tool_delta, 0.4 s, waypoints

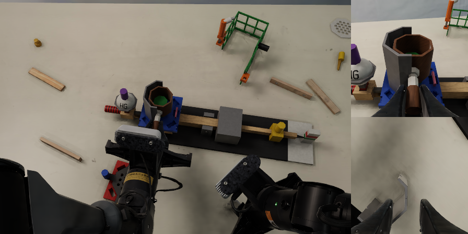R 142 608 114, -16 96 21, 75 -2 66, 30. L -34 598 273, 15 33 93, 99 0 -16, 15. Camera 705, 1 90 44, 100 -1 0

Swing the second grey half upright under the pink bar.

R504500513501502501497 L500500500500500500485
